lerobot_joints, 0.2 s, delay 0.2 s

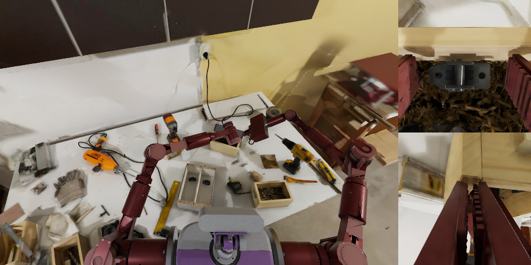R joints 6 62 -13 -53 146 65 107, 662 -174 104, 7 74 -67, -100 10 1, 3. L joints -23 106 26 -55 -104 58 -51, 664 -102 86, 47 -17 -87, -34 -94 0, 54. Camera -104 72 1037, 64 1 -77, 2 -100 0
{"right_j1.pos": 5.6, "right_j2.pos": 62.1, "right_j3.pos": -12.8, "right_j4.pos": -52.6, "right_j5.pos": 146.0, "right_j6.pos": 65.3, "right_j7.pos": 107.0, "right_grip.pos": 3, "left_j1.pos": -22.6, "left_j2.pos": 105.9, "left_j3.pos": 25.7, "left_j4.pos": -54.7, "left_j5.pos": -103.6, "left_j6.pos": 58.0, "left_j7.pos": -50.7, "left_grip.pos": 58}

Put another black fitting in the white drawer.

{"right_j1.pos": 5.6, "right_j2.pos": 62.1, "right_j3.pos": -12.8, "right_j4.pos": -52.6, "right_j5.pos": 146.0, "right_j6.pos": 65.3, "right_j7.pos": 107.0, "right_grip.pos": 3, "left_j1.pos": -21.2, "left_j2.pos": 106.0, "left_j3.pos": 24.7, "left_j4.pos": -54.6, "left_j5.pos": -101.2, "left_j6.pos": 58.6, "left_j7.pos": -51.4, "left_grip.pos": 0}
